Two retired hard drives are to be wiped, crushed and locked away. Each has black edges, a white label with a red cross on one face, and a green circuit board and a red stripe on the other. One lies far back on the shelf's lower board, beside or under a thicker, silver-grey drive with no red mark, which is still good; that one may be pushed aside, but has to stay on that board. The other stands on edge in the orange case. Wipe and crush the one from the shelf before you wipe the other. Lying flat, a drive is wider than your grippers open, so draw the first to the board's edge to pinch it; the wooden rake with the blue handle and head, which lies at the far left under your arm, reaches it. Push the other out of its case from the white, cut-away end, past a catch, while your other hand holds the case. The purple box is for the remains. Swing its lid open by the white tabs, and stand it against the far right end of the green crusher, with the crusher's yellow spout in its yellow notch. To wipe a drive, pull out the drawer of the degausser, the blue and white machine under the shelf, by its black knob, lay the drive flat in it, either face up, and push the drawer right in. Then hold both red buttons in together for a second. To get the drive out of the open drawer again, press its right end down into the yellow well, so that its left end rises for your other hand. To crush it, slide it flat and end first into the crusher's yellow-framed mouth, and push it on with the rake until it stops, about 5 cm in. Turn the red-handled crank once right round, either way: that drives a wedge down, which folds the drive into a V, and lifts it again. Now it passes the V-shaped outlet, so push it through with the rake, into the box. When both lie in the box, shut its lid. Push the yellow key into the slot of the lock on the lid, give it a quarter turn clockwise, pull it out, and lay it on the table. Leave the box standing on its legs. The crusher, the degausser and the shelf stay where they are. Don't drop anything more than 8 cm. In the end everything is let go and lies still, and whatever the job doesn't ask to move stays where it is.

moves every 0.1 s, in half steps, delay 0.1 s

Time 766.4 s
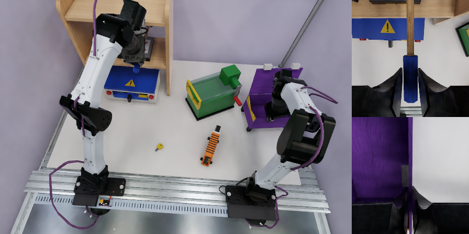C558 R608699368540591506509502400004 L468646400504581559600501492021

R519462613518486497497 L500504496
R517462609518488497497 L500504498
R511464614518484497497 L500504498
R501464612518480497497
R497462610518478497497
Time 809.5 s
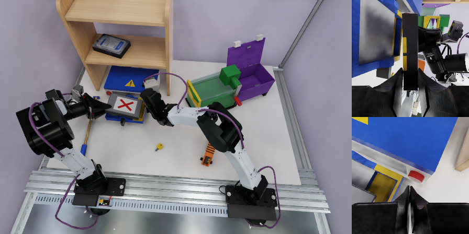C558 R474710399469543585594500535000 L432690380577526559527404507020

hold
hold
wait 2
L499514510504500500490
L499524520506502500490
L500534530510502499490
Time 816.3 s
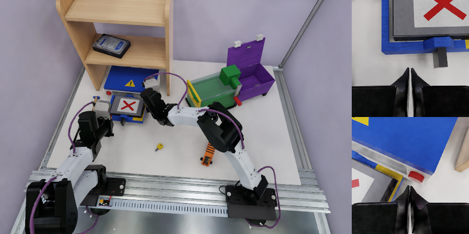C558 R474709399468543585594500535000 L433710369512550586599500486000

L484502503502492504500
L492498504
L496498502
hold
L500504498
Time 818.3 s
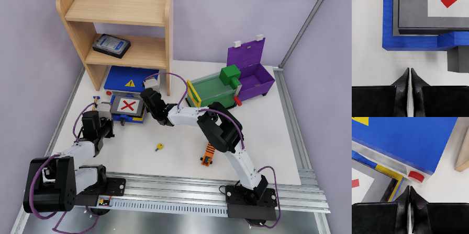C558 R474709399468543585594500535000 L431718371508558581599500490000

L508442606524500499500
L506450604522498501500
L507444612524498501500
L506444604524498501500
L507440614526498500500
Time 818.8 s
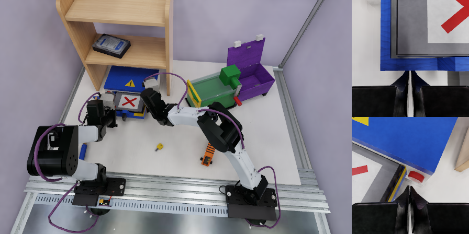C558 R474709399468543585594500535000 L433718384510559580599499488000

L507438618526496500500
L505440608526496500500
L505440608526496500500
L504440600526496500500
L506442600524496501500
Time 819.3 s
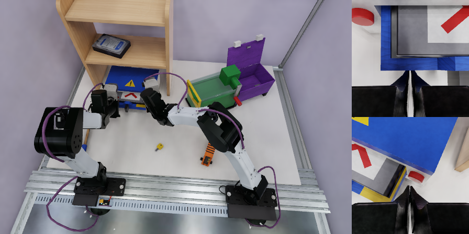C558 R474709399468543585594500535000 L434718396510558581599499488000

L506442598524498503500
L505442590524498501500
L503442586524498501500
L503442574524496501500
L502442560522496503500
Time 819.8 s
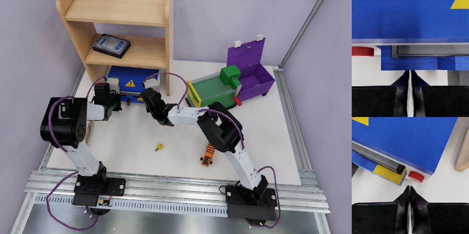C558 R474709399468543585594500535000 L435718406510557581599499488000

L501444548522496503500
L501446546522498501500
L501446546522498501500
L501446544522498501500
L497448518520498501500
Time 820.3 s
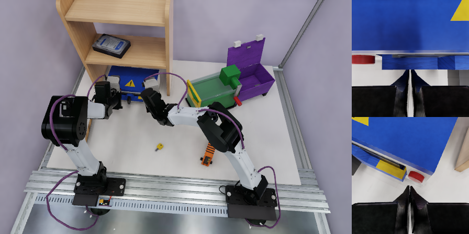C558 R474709399468543585594500535000 L435717407510556582599500489000

L495456486518498501500
L484464461516498499500
L473466446514498499500
L455488451506500500500
L447514457
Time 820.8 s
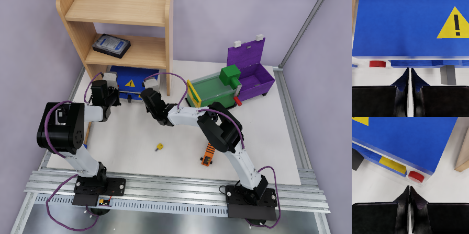C558 R474709399468543585594500535000 L433706408509544589599501490000

L450528467492502500500
L464532466490506501500
L482532467490508501500
L486534471490508501500
L488534475488506501500
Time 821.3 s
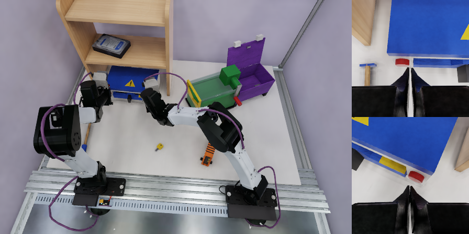C558 R474709399468543585594500535000 L425704408507540591600501492000

L489534479488506501500
L487536483488504501500
L485536487488504501500
L485534489488504501500
L489530489488504501500
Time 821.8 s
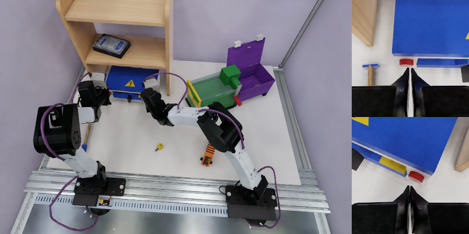C558 R474709399468543585594500535000 L423704408508540591600501491000

L493526484490504501500
L497530482488504501500
L497532480488504501500
L497532480488504501500
L497532478488504499500
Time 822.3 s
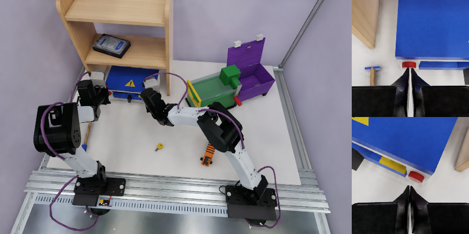C558 R474709399468543585594500535000 L422704409508540591600501491000

L497532480488502499500
L499530480488502499500
L503528482490502499500
L503522484492502498500
L501516488494500498500
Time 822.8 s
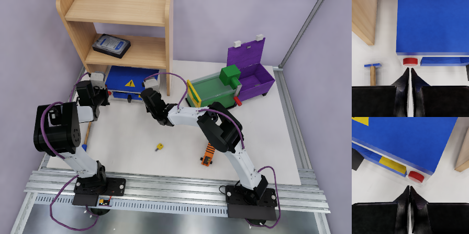C558 R474709399468543585594500535000 L422706408509542590599501489000

L501514490
L502508494
L500504496
hold
hold
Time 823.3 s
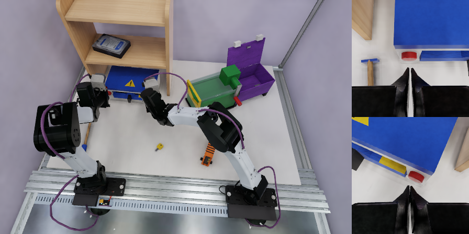C558 R474709399468543585594500535000 L422708406510545589599500489000

hold
hold
L500496502
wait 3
L500496502
hold
hold
R502500504 L501496510
R503498510 L501496516
R505498514 L501496522
R505496518 L500494528
R501496516 L500486530
R499494516 L500480534506498502500
R495494516 L502480534506498502500
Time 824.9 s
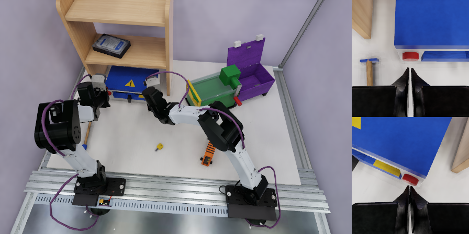C558 R476709401469543585594501534000 L421709407509546588599500490000

R495494514 L504482532
R495492520 L506482528
R497492524 L507480524
R497490524 L507482520
R497492522 L507484520
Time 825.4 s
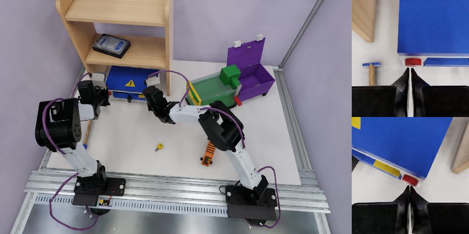C558 R476709401468544584594502535000 L421709409508546589600501491000

R497492522 L507484520
R497492522 L507484520
R499492522 L507484516
R497492522 L505486512
R499494520 L505486510
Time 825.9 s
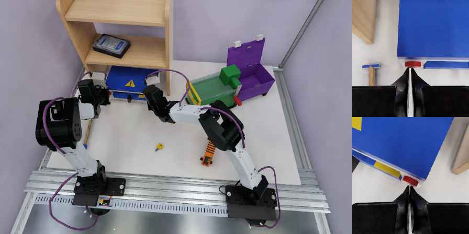C558 R475708402468544584594502535000 L421709410507546588600501491000

R501502516 L505486510
R505508510 L504488508
R505508510 L502490508
R507508510 L500492506
R507506510 L500492506
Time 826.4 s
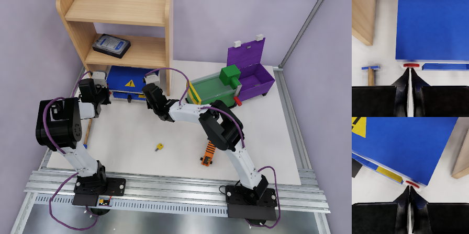C558 R474707403467544584593501536000 L422708411508546589600501491000

R507506510 L500492504
R507506510 L500492504
R507504510 L500492504
R507506510 L500492504
R507506510 L500492504
R507504510 L500492504
R507504510 L500494504
R509504509 L500494502
R509504509 L500496502
R505502480502502500500 L498496474
R503502450502500500500 L497496446500502500500
R504502442 L496496436
